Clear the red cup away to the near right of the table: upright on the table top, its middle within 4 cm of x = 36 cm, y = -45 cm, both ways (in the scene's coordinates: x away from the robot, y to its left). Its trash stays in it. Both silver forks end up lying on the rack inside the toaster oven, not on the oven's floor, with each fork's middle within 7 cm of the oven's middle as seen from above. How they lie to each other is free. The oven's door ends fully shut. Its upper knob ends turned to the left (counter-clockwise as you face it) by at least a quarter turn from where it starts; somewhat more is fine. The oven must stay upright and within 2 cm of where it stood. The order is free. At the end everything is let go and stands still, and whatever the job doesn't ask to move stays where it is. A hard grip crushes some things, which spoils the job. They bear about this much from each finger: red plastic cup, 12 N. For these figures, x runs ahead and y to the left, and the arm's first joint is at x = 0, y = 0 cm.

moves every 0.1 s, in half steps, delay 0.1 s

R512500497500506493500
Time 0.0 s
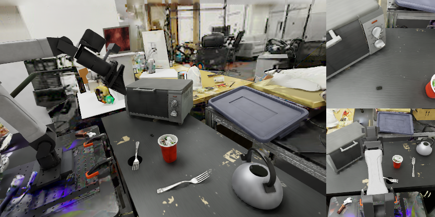C525 R453550409565567536548500412073

R525502494502512485500
R536522482502524473500
R542546469502536468500
R543576459499544468500
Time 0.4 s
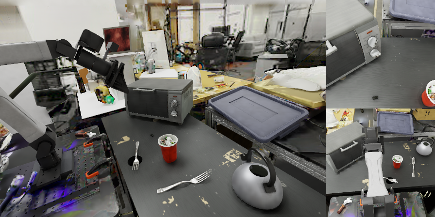C525 R457551407575558531541497409073

R547584459501548464500
R548582460504548462500
R546572460506548461500
R545558463510546459500
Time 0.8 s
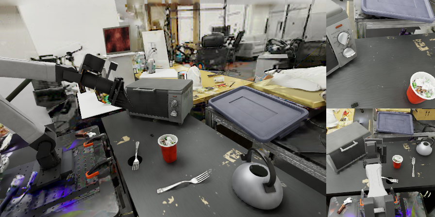C525 R461568401586548514521490403073

R543554466511544460500
R536562468511540465500
R531566467510538470500
R525562468511536472500
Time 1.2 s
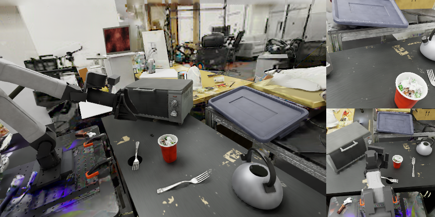C525 R467578396594533498501491400073

R523556469513536471500
R520554471513534471500
R516554469514534473500
R512554467512534474500
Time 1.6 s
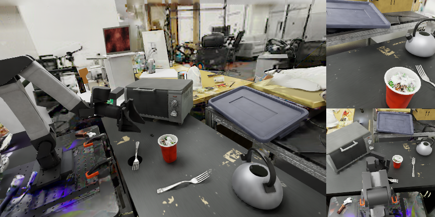C525 R471588392596523484485495401073

R509554466512534474500
R505556466511530479500
R499556468510528482500
R495546473507520489500
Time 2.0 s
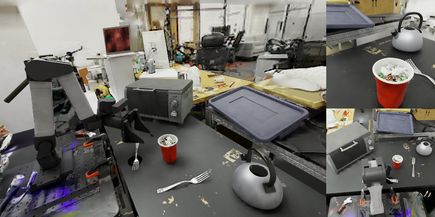C525 R474599388595516472472499404073

R492540479502516496500
R492522484501510497500
R493514488502508499500
R494512490
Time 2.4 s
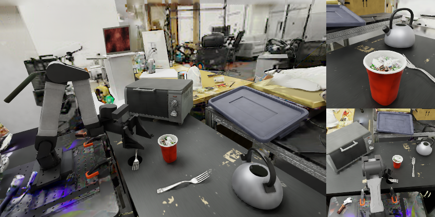C525 R474602387594514468467501405073

R492516491
R492516491
R492518491
R493516493
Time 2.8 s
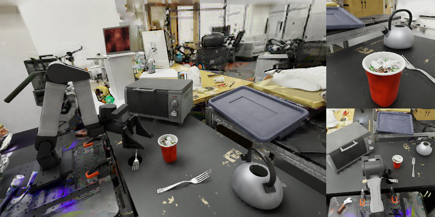C525 R473602386593513467466502406073

R494514494
R495508496
R496504498
R496504498
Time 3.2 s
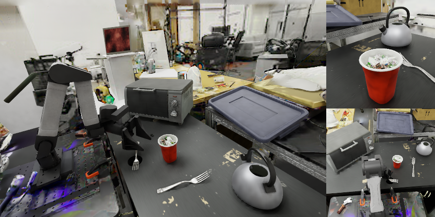C525 R473603386593514465465501406073

R497502499
R497502499
R497502499
R497502499
R497502499
R497502499
hold
R497502499
R497502499
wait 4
R509504499500498500500
R519506500500496500500
R542514492498494501500
R566520489499492498500
R589516484501492497500
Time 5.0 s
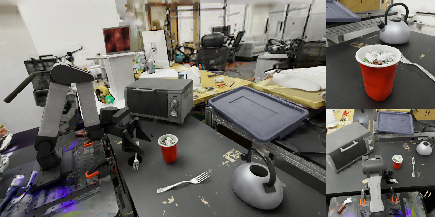C525 R475607383592517464463499407073

R596512487500490496500
R589502492500490496500
R580502495498490497500
R565502495497490499500
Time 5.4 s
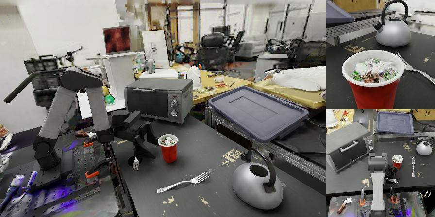C525 R488608378592514463462502407073

R558506495497490502500
R545508496496492505500
R534510498496492505500
R521512503494492506500
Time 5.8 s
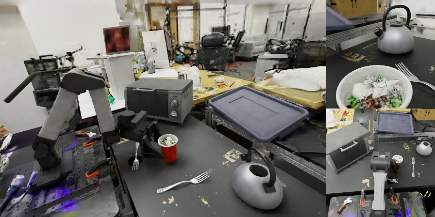C525 R494607377592513463463504407073

R515512505494492506500
R513512506494494506500
R513510506496494505500
R515510505496494505500
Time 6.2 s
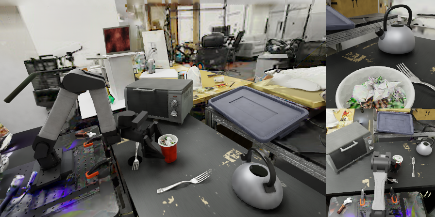C525 R494607377592513464463503407073

R515510505496494505500
R511508503496496505500
R506506501
R501504502
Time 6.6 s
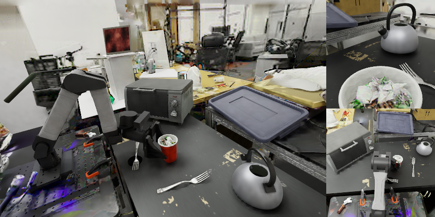C525 R496608377593514465465501406073

hold
hold
hold
hold
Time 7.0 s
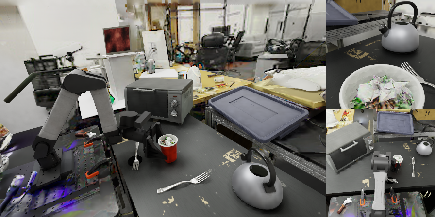C525 R496609377593515466465500406073

R500498500501500497495
R500498500502500499495
R500498500502500499495
R502496499501500497495
R502496499501500497495
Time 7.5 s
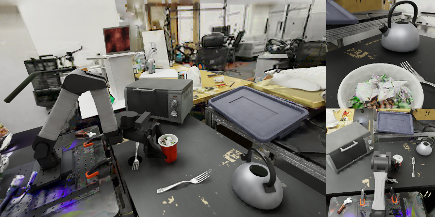C525 R496609377593515466465500406061

R500496500
R500496500
R502496499
R502496499
R500496500
R500496500
R500496500
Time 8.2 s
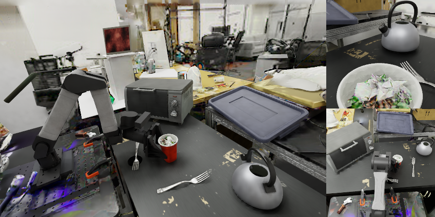C525 R496609377593515466465500406061

hold
hold
hold
R500500500500500500495
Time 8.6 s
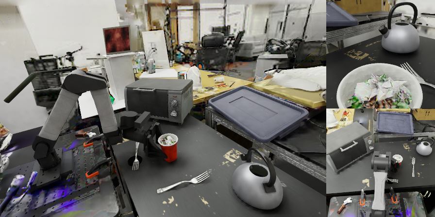C525 R496609377593514466465501406061

R499500498500500500495
R499502498
R500502500498500501508
R498502501
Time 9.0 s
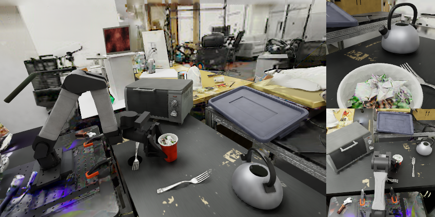C525 R496608377593514466465501406060

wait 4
R497498499499500503500
R497494499500498504500
R499478491
R502462485499496506500
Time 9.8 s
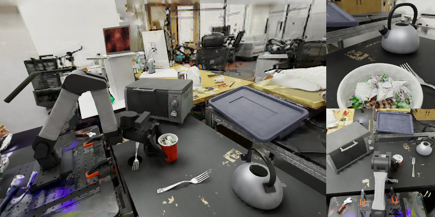C525 R496609377593514466466500406060

R510450459499496503500
R517440437
R522456411
R521476397499496503500
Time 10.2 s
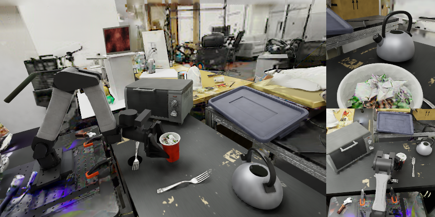C525 R499602367593513465465501407060

R522488392499494506500
R526488394499492506500
R535484398499492503500
R541482399501492502500
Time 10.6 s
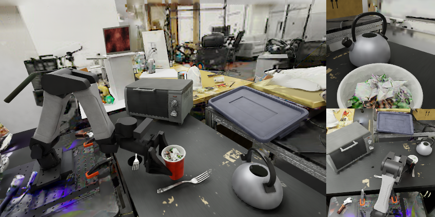C525 R501602345591515462461500408060

R541488399499492503500
R535500398501494506500
R530514401501494509500
R527522403502494511500
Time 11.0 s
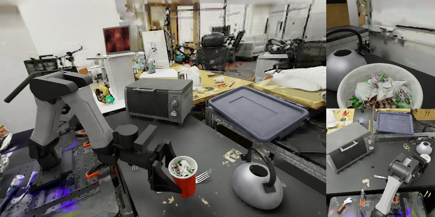C525 R507597325591511460460501409060

R525530419503496508500
R523536431501496506500
R517546459501496506500
R511554476501496506500
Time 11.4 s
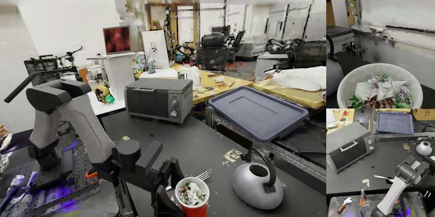C525 R509601309590511458458501409060

R510546494503496505500
R511532498
R513510499
R513500499499498498500
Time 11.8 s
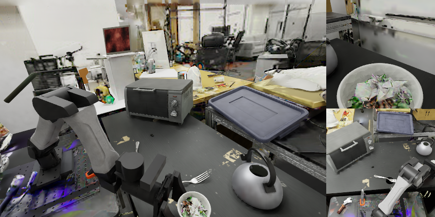C525 R509609309590516459459501409060

R510500501
R507500500
R507500500
R507500500
R506500499
R506500499
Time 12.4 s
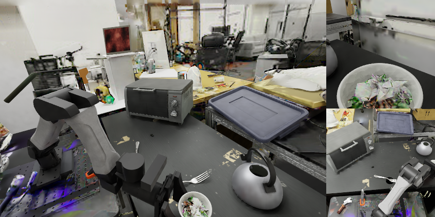C525 R510609309590515459459500409060

R504500500
hold
R500504500
R498506501
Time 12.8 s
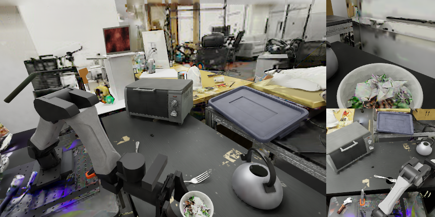C525 R511608309591514460459500409060

R498506501
R498504501
hold
R500502500500500500514
R500500500500500500514
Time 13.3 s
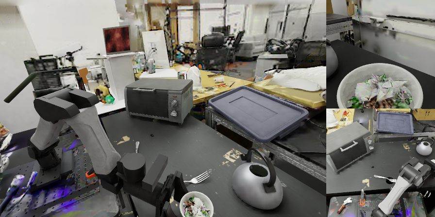C525 R510609309590515460459500409062

R500500500500500500510
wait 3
R494496501501500497500
R489492505500500496500
R471490514
R451490523
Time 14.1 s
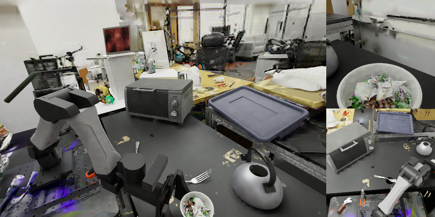C525 R510609309590515460459500409075

R427484534500500500500
R421462535500500500500
R420428543501496502500
R421420547501494506500
